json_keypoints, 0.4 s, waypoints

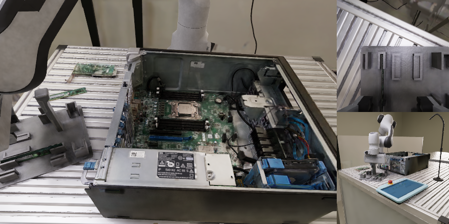R 613 -229 106, 0 0 -100, -68 -73 0, 48. Camera 750 189 478, -65 -22 -73, -38 93 5
{"arm": {"points": [612.8, -228.8, 226.2, 635.6, -204.1, 106.1, 589.7, -253.6, 106.2]}}

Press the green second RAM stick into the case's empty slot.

{"arm": {"points": [629.9, -211.3, 220.5, 652.4, -186.7, 100.4, 606.5, -235.9, 100.6]}}
